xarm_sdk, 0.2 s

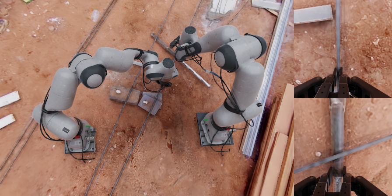R 527 -292 26, 0 0 -100, 66 -75 0, 27. L 300 -131 36, 0 1 -100, -46 -89 0, 9. Camera -167 15 1263, 29 -2 -96, -5 -100 0
right.set_servo_cartesian([526.6, -291.9, 25.6, -180.0, 0.1, 41.6])
right.set_gripper_position(255)
left.set_servo_cartesian([299.6, -130.5, 36.0, -179.7, 0.3, -27.3])
left.set_gripper_position(82)

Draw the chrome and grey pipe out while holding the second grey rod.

right.set_servo_cartesian([523.8, -294.8, 29.6, -180.0, 0.0, 41.2])
right.set_gripper_position(4)
left.set_servo_cartesian([299.6, -130.5, 52.7, -179.8, 0.3, -27.2])
left.set_gripper_position(1)
